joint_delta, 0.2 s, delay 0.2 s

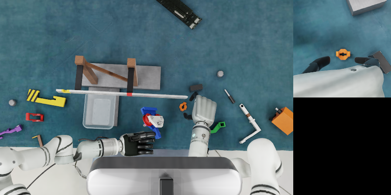R joints 51 -107 15 -98 -10 97 -39, 389 -147 48, 18 48 -86, 93 -37 -1, 50, tips 1 96 119, -9 137 139, -14 82 80, -29 82 69, -48 84 66. L joints -48 -89 -8 -85 136 30 180, 280 -20 164, 37 -73 57, 7 -60 -80, 17, tips -5 99 107, 14 114 135, 14 82 75, 29 81 63, 47 85 58. Camera 218 13 1135, 19 0 -98, 0 -100 0

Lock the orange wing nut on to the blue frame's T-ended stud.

R506491506511508506495507t500501499i500499500m500500500 L500500500500500500500483t500500501i500499500
